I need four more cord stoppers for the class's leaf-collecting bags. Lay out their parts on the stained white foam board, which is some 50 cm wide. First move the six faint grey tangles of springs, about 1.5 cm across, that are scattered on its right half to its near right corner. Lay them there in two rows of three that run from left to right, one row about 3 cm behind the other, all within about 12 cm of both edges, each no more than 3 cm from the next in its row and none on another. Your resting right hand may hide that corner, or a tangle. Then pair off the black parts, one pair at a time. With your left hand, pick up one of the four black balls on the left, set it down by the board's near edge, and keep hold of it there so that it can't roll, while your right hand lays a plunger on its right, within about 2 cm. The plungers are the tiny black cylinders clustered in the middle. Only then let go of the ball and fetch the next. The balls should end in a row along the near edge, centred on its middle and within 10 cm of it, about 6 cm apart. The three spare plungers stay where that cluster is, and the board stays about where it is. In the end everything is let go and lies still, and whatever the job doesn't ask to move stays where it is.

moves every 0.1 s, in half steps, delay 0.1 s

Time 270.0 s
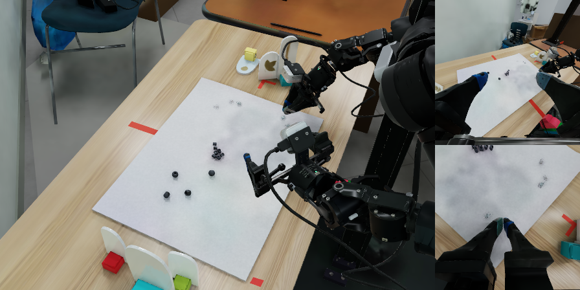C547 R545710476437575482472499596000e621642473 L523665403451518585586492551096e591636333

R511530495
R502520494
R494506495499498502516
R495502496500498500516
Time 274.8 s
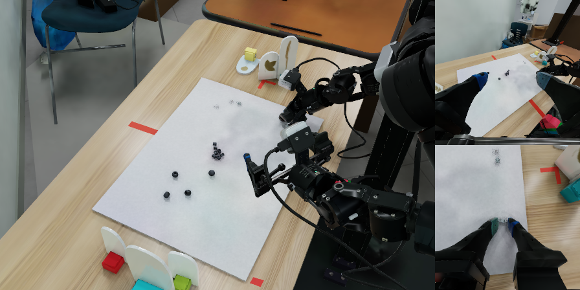C547 R544715479445576534552499586016e620652455 L523665403451518585586492551096e591636333

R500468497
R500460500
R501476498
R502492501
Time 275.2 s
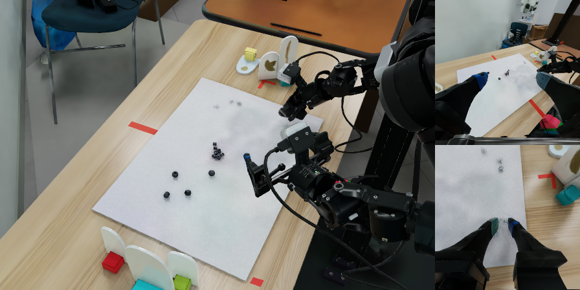C547 R542709478444576533551500586016e621651456 L523665403451518585586492551096e591636333

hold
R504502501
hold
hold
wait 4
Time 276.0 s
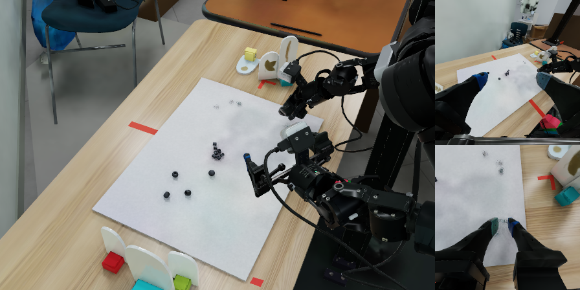C547 R543709478445576533551500586016e622650457 L523665403451518585586492551096e591636333

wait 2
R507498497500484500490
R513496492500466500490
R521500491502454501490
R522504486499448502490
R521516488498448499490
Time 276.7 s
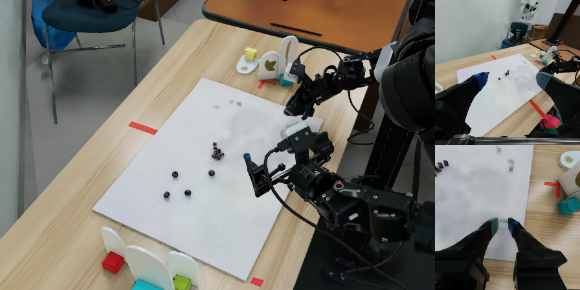C547 R545708477437576518528499596016e625647462 L523665403451518585586492551096e591636333

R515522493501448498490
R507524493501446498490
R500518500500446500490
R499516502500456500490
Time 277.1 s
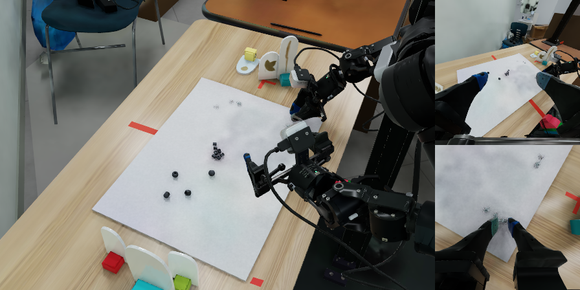C547 R548713475436576489484500599016e625642470 L523665403451518585586492551096e591636333

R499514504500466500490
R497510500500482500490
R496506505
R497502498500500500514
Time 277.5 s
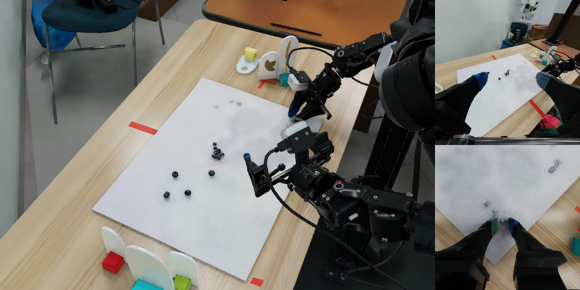C547 R548715475438576481470500595016e621642474 L523665403451518585586492551096e591636333

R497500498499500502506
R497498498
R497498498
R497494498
